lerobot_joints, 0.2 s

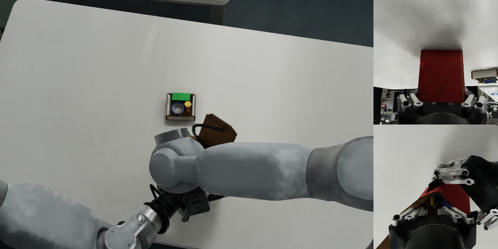R joints 49 74 -97 103 -20 15 -64, 479 -77 80, 33 -21 -92, -22 93 -29, 12. L joints -28 -65 109 -117 93 30 56, 475 -58 74, 77 -49 -41, 53 85 -1, 79. Camera 104 -50 1204, 38 3 -92, 7 -100 0
{"right_j1.pos": 49.4, "right_j2.pos": 74.0, "right_j3.pos": -97.4, "right_j4.pos": 103.5, "right_j5.pos": -20.0, "right_j6.pos": 14.9, "right_j7.pos": -63.6, "right_grip.pos": 13, "left_j1.pos": -27.8, "left_j2.pos": -64.9, "left_j3.pos": 108.8, "left_j4.pos": -116.8, "left_j5.pos": 93.3, "left_j6.pos": 30.3, "left_j7.pos": 55.7, "left_grip.pos": 88}

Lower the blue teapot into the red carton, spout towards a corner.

{"right_j1.pos": 52.4, "right_j2.pos": 73.7, "right_j3.pos": -95.3, "right_j4.pos": 105.5, "right_j5.pos": -16.7, "right_j6.pos": 15.5, "right_j7.pos": -65.6, "right_grip.pos": 13, "left_j1.pos": -27.8, "left_j2.pos": -64.9, "left_j3.pos": 108.8, "left_j4.pos": -116.8, "left_j5.pos": 93.3, "left_j6.pos": 30.3, "left_j7.pos": 55.7, "left_grip.pos": 80}
